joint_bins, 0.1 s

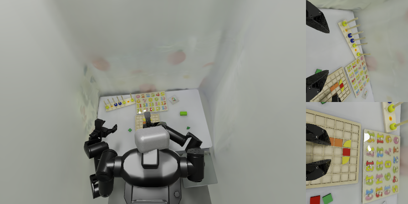R joints -33 -16 61 -99 -91 36 -76, 422 40 52, 49 7 -87, 15 -99 0, 36. L joints 21 11 28 -153 -13 73 -55, 375 328 217, 76 -24 -60, -30 -95 1, 92. Camera -120 -21 1444, 49 1 -87, 0 -100 -1

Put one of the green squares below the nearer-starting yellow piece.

125 118 127 123 123 133 136 102 128 128 128 128 128 128 128 255
